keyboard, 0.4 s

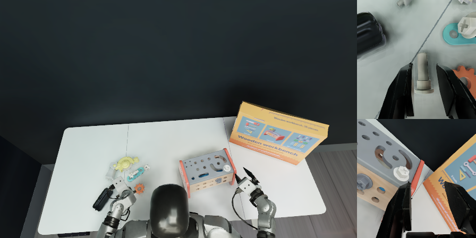R 253 929 333, -37 27 89, 71 -54 45, 42. L -296 1098 305, -33 83 45, 81 0 59, 27. Camera 1140, -2 83 56, 100 2 0

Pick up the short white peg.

L> a8 f19 w7 k1 q1
